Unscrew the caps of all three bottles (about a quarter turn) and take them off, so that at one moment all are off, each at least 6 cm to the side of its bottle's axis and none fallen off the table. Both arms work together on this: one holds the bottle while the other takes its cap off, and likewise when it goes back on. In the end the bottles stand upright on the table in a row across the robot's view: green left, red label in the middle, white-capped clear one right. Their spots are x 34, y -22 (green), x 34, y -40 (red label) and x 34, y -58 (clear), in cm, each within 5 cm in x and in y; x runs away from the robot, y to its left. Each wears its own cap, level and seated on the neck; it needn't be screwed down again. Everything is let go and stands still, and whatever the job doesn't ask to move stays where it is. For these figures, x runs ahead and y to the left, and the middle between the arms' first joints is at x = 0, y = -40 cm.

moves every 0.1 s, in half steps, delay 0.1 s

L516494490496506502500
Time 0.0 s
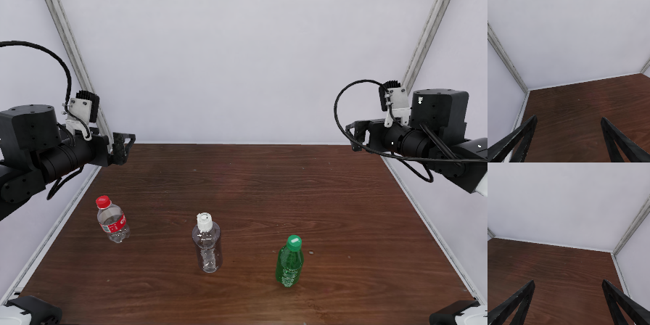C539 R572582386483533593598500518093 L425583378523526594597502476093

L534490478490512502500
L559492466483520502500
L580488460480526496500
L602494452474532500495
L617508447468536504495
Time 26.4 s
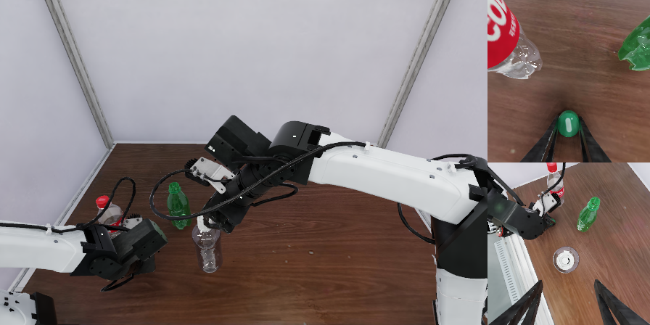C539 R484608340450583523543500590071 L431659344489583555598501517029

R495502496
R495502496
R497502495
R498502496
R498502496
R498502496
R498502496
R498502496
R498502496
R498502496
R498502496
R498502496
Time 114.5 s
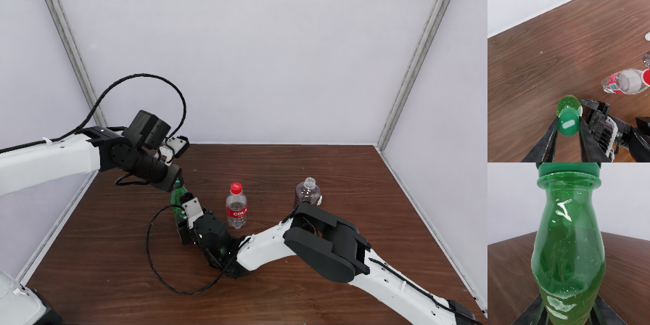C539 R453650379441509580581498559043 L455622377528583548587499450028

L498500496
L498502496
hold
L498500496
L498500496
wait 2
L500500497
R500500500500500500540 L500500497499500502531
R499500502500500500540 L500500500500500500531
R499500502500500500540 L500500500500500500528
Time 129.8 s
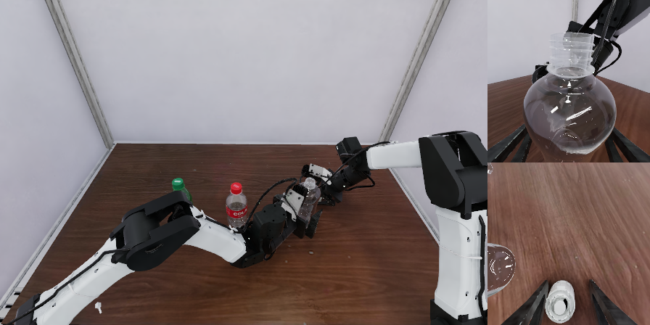C539 R557659399445581519531499595056 L546642378569505572572498431090

R509536489492506494500 L493542496497500510500
R509536489492504494500 L493538496497500510500
R509536489492504494500 L493536496497500510500
R509536489492504494500 L493534496497500510500
R509536489492504494500 L493534496497500510500
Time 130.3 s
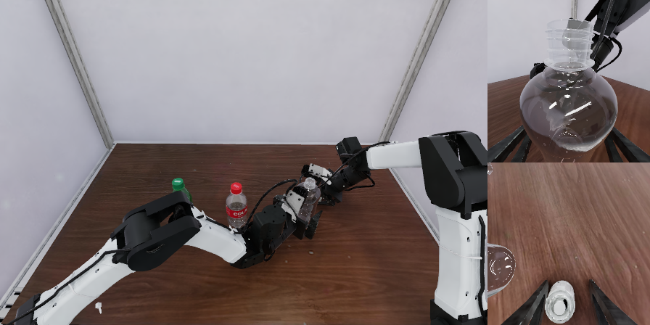C539 R557659399445581519531499595056 L546643378569506572572499431090

R509536489492504494500 L493534496495500509500
R509536489492504494500 L493534496495500509500
R510536488492504494500 L493532496495500509500
R511534486492504491500 L493534496495500509500
R513534485492502491500 L493534496495500509500
R511532483492502491500 L493534496495500509500
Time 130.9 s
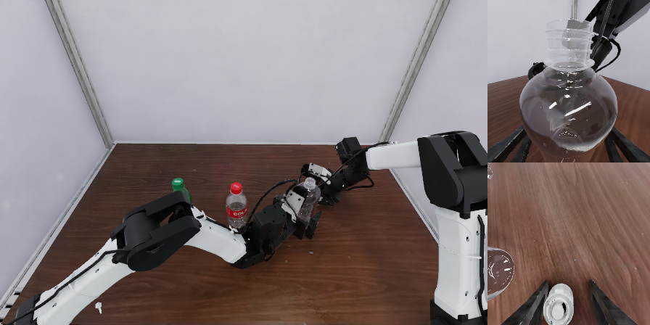C539 R556659400444580520532499595056 L546643378569506572572499431091

R513534485492502491500 L493534496495500509500
R513534485492502491500 L493534496495500509500
R513532485492502491500 L493532496495500509500
R511532483492502491500 L494530498496500507500
R511532483492502491500 L496522499
R513534482492500491500 L498514499
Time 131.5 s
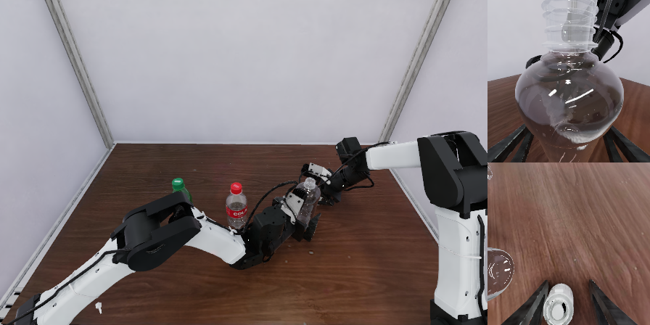C539 R556659400444580520533500594056 L546646377569509572572500431091

R513534482492500491500 L498510499
R513532485493500489500 L498506499
R511532483493500489500 L497508500
R511532483492500491500 L498508499
R513532485492500491500 L498508499
R513532485493500489500 L497508500
R514532483493500489500 L497508500
R514532483493500489500 L497508500
R513532482492500491500 L498508499
R511532483492500491500 L498508499
R513532485492500491500 L498508499
R513532485492500491500 L498506499
R513532482492500491500 L498506499
R511532483492500491500 L498506499
R513534482492500491500 L498506499
R513532485492500491500 L498504499
R513532485493500489500
R514532483492500491500
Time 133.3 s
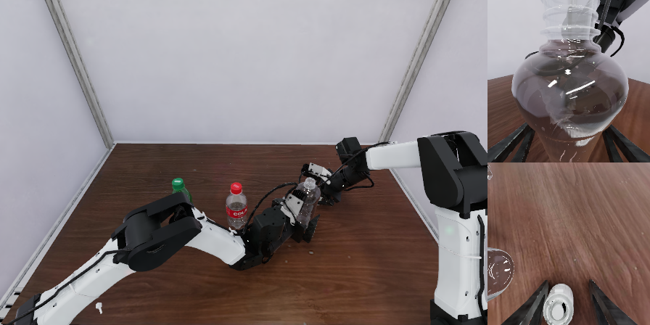C539 R556659400444580520533500594056 L545647377569509572572500431091

R514532483492500491500
R511532483492500491500
R511532483492502491500
R514532483492502491500
R514532483493500489500
R514532483493500489500
R513532485493500489500
R511532483492500491500
R514532483492500491500
R513532485493500489500
R514532483493500489500
R514532483492500491500
R511532483492500491500
R511532483492500491500
R514532483492502491500
R514532483492500491500
R511532483493500489500
R511532483493500489500
R514532483492500491500
R514532483493500489500
R511532483493500489500
R511532483492500491500
R514532483492500491500
R514532483493500489500
R511532483493500489500
R514532483492500491500
R514532483492500491500
R514532483493500489500
R511532483492500491500
R513532482492502491500
R513532485492502491500
R514532483493500489500
R511532483493500489500
R513532485493500489500
R514532483492500491500
R514532483493500489500
R513532482493500489500
R513532482492500491500
R514532483492500491500
R514522480492500491500
R515510479493500489500 L500500500
R518500476492500491500
R519490474492500491500
R517488473492500491500
R519484474495500491500
R519484474495500491500
R518484476495500491500
R516484477495500493500
R515484479495500493500
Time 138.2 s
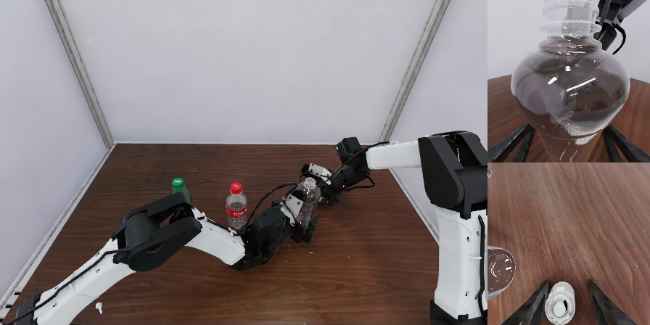C539 R556659399445581519533500594056 L545647377569510572572501431091

R515484479495500493500
R515484479495500493500
R515484479495500493500
R515484479495500493500
R513484482497500495500
R506486487
R501486496
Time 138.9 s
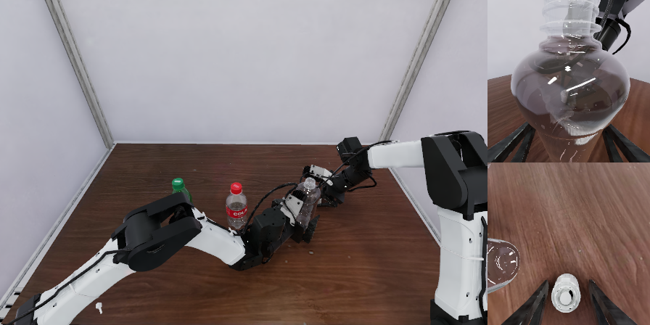C539 R559659396450585516534502594056 L545647377569510572572501431091

R496486502
R496486505503500505500
R496486505503500505500
R495486503503500505500
R496486505503500505500
R496486505503500505500
R496486505503500505500
R496486505503500505500
R496486505503500505500
R496486505503498505500
R496486505505498504500
R495488506505498504500
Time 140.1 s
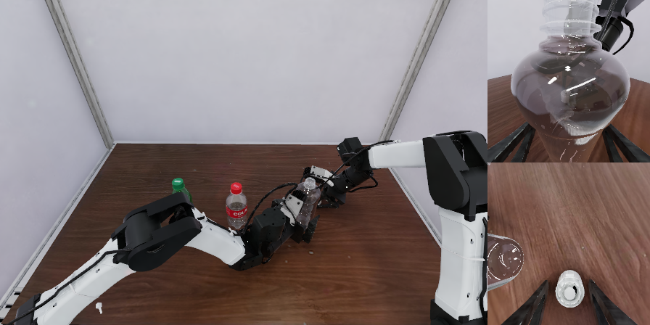C539 R559659396450585516534502594056 L545647377569510572572501431091

R494488508505498504500
R495486509506500505500
R495488509506500505500
R495486509506500505500
R494488511506500505500
R494488513506498505500
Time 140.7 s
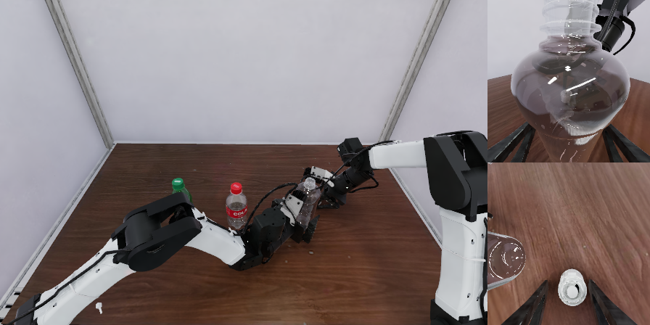C539 R559659395450585515534503594056 L545647377569510572572501431091

R494488513506498505500
R494486513506500505500
R493486512506500505500
R493486512506500505500
R494486513506498505500
R494488513506498505500
R494488513506500505500
R493486512506500505500
R493488512505500507500
R495488512505502509500
R495490512505502509500
R494490511505502509500
R491490511505500509500
R491490511505500509500
R491490511505500509500
R491490511505500509500
R491490511504500508500
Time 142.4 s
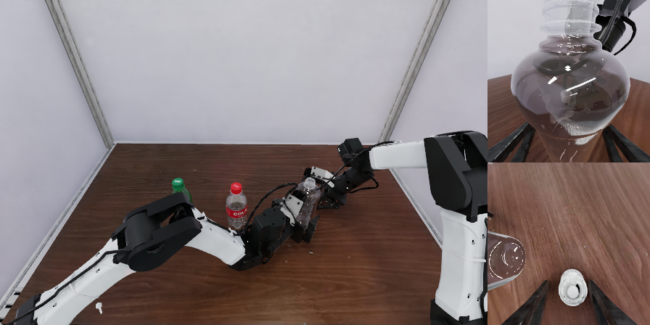C539 R559659395450585516534502594056 L545647377569510572572501431091

R491490511504502508500
R491490511504502508500
R491490511504502508500
R491490511504500508500
R491490511504502508500
R491490511504500508500
R493490512504500508500
R493490512504500508500
R493490512504500508500
R493490512504500508500
R493490512504500508500
R493490512505500507500
R494490511505502507500
R494490511505502507500
R494490513505502507500
R494490513505500507500
R494490513503500505500
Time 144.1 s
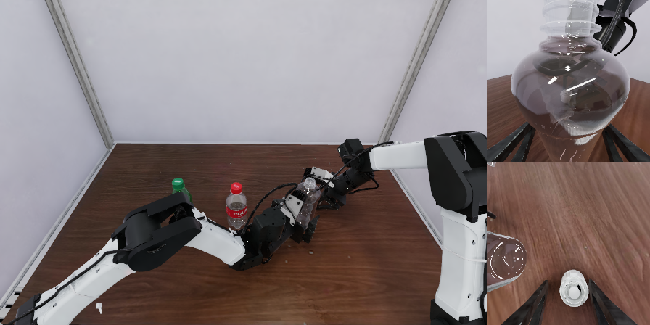C539 R559659395448584516534503594056 L545647377569510572572500431091

R494490513505500507500
R494490513505500507500
R494490513503500505500
R494490513505500507500
R494490513505500507500
R494490513505500507500
R494490513503500505500
R494490513505500507500
R494490513503500505500
R495490512503500505500
R495490512503500505500
R495490512503500505500
R495490512503502505500
R495490512503502505500
R497492513503502505500
R497492513505500504500
R497492513
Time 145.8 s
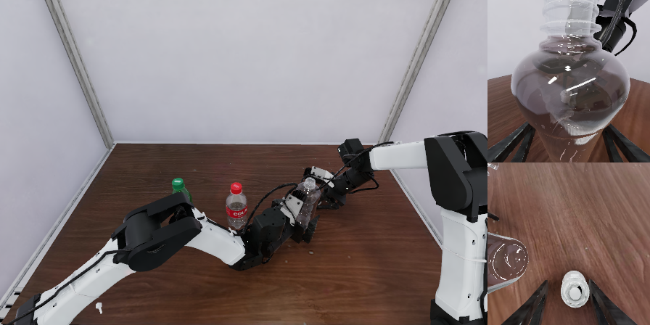C539 R558659394448584516534503594056 L545647377569510572572500431091

R497492513
R497492513
R497492513
R497492513
R498494512
R498494512
R500494510
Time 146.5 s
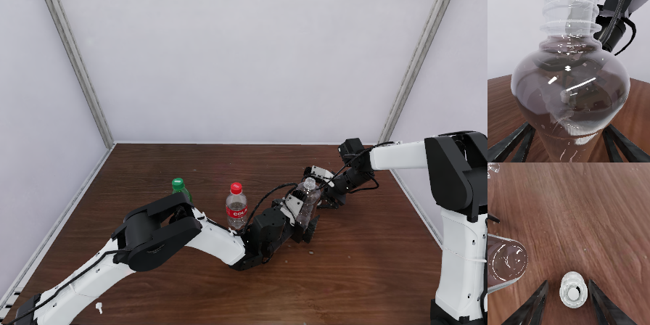C539 R558659395447583517534503594056 L545647377569510572572500431091

R499496507
R499496507
R500496510502500501460 L500500500500500500460
R501496511502500501460 L500500500500500500460
R501496511502500501460 L500500500500500500460
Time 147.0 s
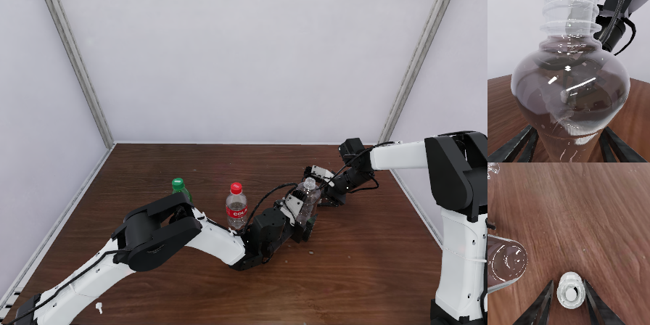C539 R558658396446583517534502594032 L545647377569510572572501431065

R501498508500500500468 L500500500500500500460
R499500507500500500468 L500500500500500500460
R498500506500500500468 L500500500500500500460
R498468506
R498432509503500500490 L500502500
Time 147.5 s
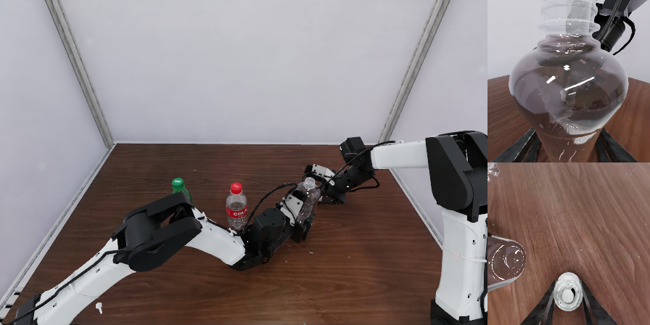C539 R559658396446582518534502594032 L545647377569510572572501431065

R497402503501500498490 L500504500
R501380493500502497490 L500506500
R504358464498502493490 L500506500
R507346441495504491490 L500506500
R505344419492504491490 L500504500
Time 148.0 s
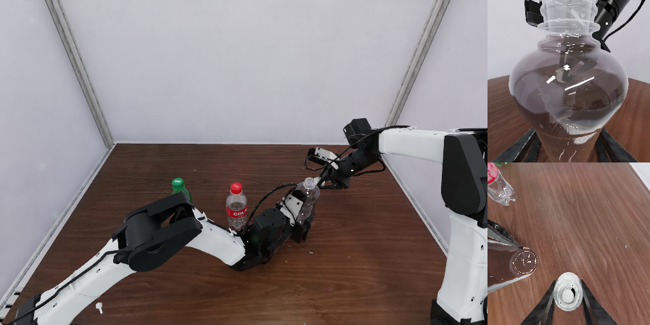C539 R558637397446581521534499594032 L545647377569509572572500431065

R506346409491504492490 L500502500
R484356403491502495490
R465368401490500497490 L500500500
R447390407490498497490
R439408413488500495490
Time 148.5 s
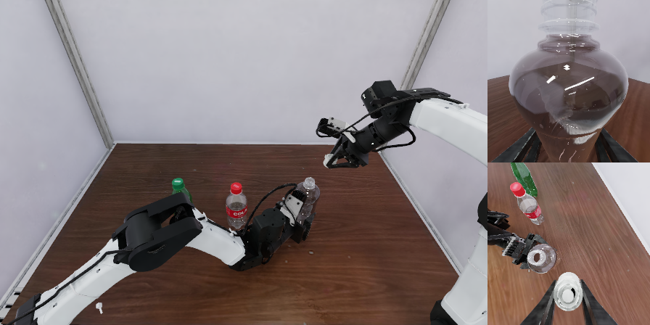C539 R554606384444580523534497594032 L545647377569509572572500431065

R442436441495502496490
R443454468504504498490
R467512480501506496490
R485556487495506493490
R498564493495506493490
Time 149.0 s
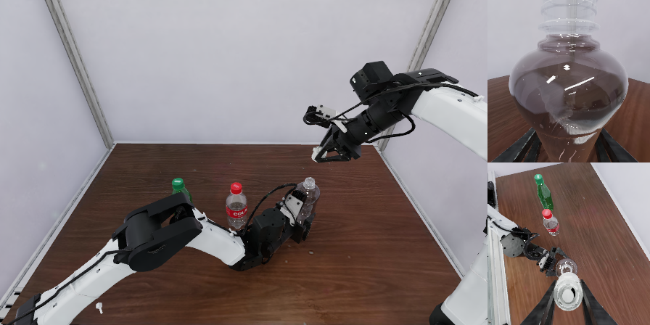C539 R544599376443579520533499595032 L545647377569509572572500431065

R500556500496504492490
R496526507502504494490
R496510507507502495490
R495522506501502493490
R495536506496502492490
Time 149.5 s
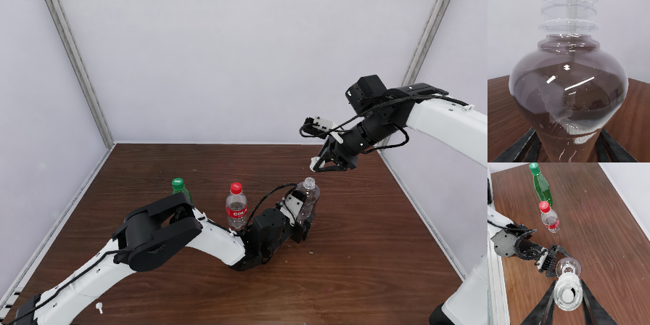C539 R544605376444580520534501594032 L545647377569509572572500431064

R496536505495502491490
R496534505495500491490
R496532502495500491490
R496532502495500491490
R496530502496500492490
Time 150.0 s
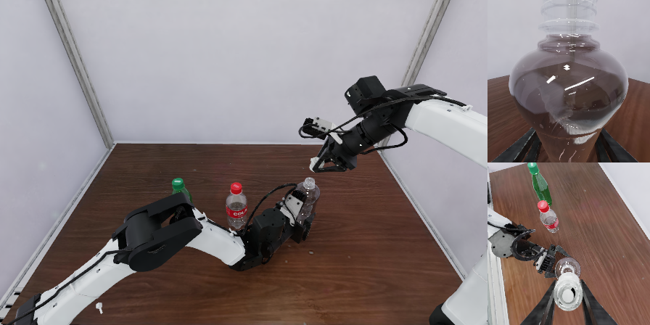C539 R544605376444580519534501594032 L545647377569509572572500431064

R496528502496500492490
R496528502496500492490
R496528502496500492490
R496528502496500492490
R496528502496500492490
R497526500496500492490
R499522502497500495490
R502512501
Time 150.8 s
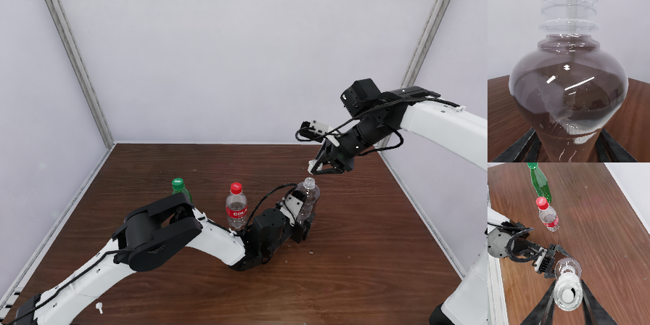C539 R544608376446582518534502594032 L545647377569509572572500431064

R502504501
hold
hold
hold
hold
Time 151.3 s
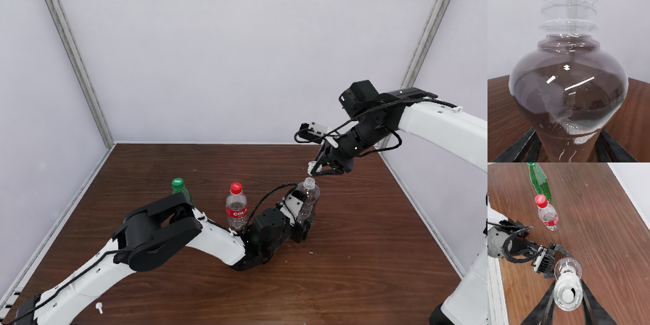C539 R544609376447583518534502594032 L545647377569510572572500431064

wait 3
R500500497503504500490
R498496496504506501490
R494506498504510501490
R490506500506512502490
R492498501509510505490
R496490502509510505490
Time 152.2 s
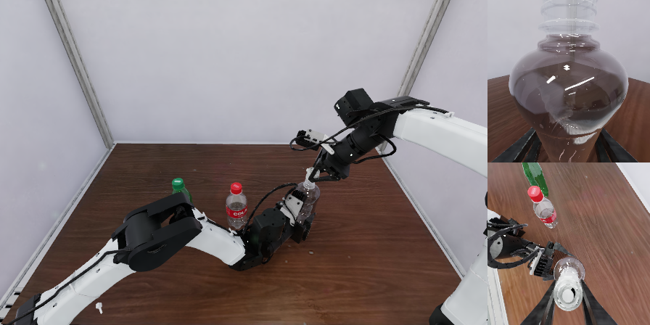C539 R543615376449584518538504592032 L545647377569510572572500431064

R497478503511506506490
R500474500509504505490
R498482499506502502490
R500490500504502501490
R500490500
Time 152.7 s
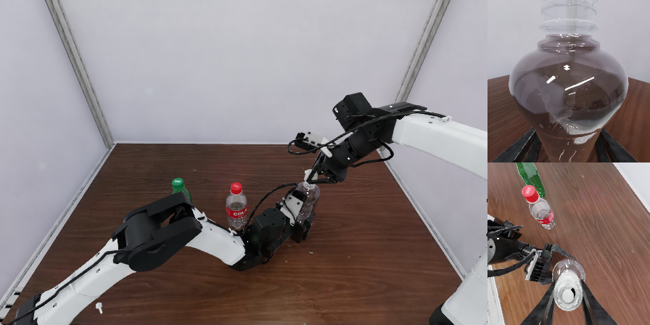C539 R543616376449583520541503591032 L545647377569510572572500431064

R500488500
R499486502
R500484500
R499484502
R500484500
R500484500
R499484502
R499484502
R499484502
R500484500
R500484500
R499484502
R499486502 L500502500
R500490500
R500496500
R500502500
R499504502
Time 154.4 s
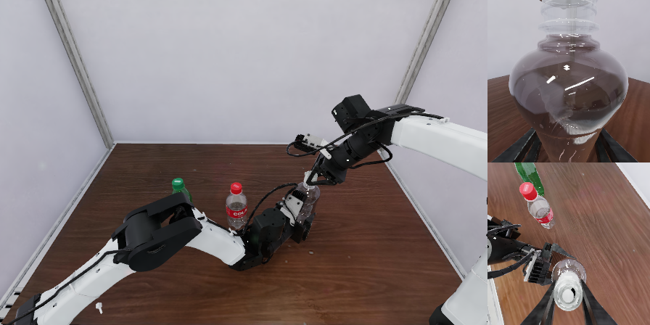C539 R543618376449584520541503591032 L545647377569510572572500431064

R499504502
R500506500
R500512500
R500516500
R500520500
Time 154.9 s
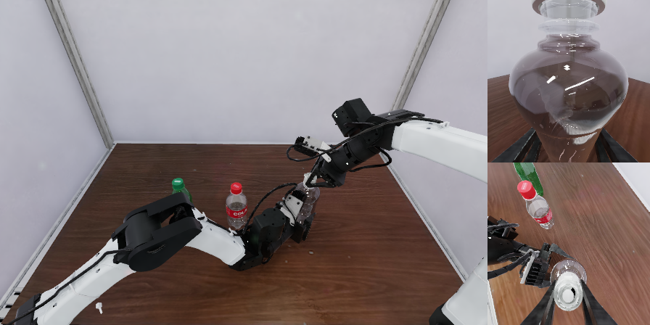C539 R542619376448582523541501591032 L545647377569510572572500431064

R501524498498502499490
R501526498497506497490
R501526498497514497490
R501526498495522496490
R503524500495538496490
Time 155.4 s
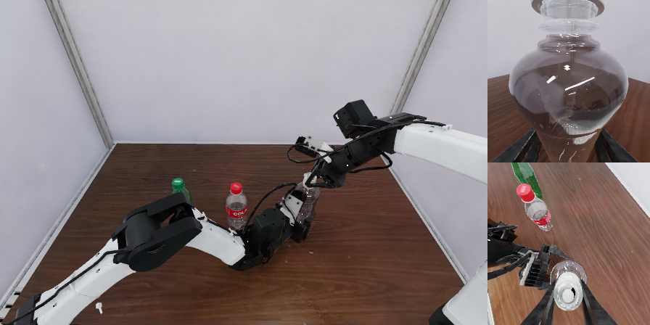C539 R542619376448581526545500589032 L545647377569510572572500431064

R503524500494552495490
R503520500495562496490
R503516500494568498490
R504512501493564499490
R503508500493558499490
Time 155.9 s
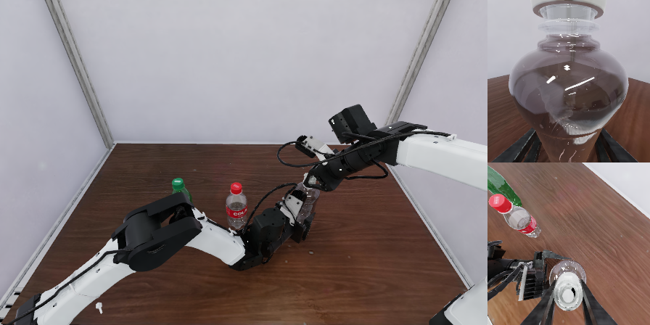C539 R542619377460582542571499570032 L545647377569510572573500431064

R504504498493540499490
R504502498494524501490
R503502497494512501490
R503502497496508499490
R503502497
